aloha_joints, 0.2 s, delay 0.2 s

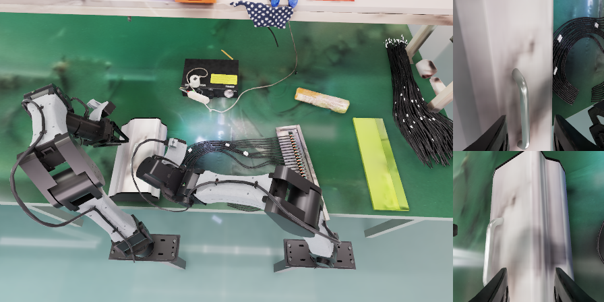R joints 74 118 86 -8 31 70, 238 234 145, 68 48 -55, 7 -79 -61, 35. L joints 34 104 88 -86 32 37, 293 358 164, 16 -54 -83, -5 -84 54, 35. Camera -100 9 865, 47 2 -89, 4 -100 0
[0.588, 1.814, 1.542, -1.498, 0.567, 0.652, 0.36, 1.288, 2.058, 1.505, -0.146, 0.547, 1.229, 0.35]

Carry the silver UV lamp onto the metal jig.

[0.617, 1.859, 1.523, -1.534, 0.635, 0.694, 0.35, 1.317, 2.184, 1.610, -0.022, 0.537, 1.287, 0.35]
